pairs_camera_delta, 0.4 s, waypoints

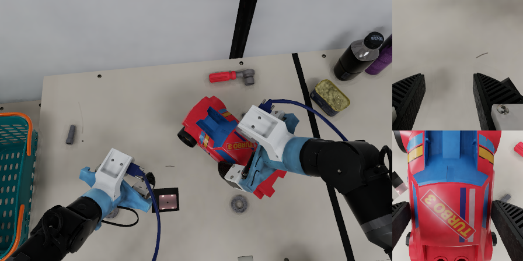R 90 34 573, -47 -4 88, 59 -75 28, 95. L -145 101 659, 26 -24 93, 90 41 -15, 55. Camera 723, -1 -33 -94

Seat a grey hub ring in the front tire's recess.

R: position x=+0 y=+0 z=+0 rotation rx=+0.1 ry=+0.0 rz=-0.1 grip=-41 | L: position x=-67 y=+75 z=-12 rotation rx=-31.9 ry=-14.5 rz=-1.3 grip=-1
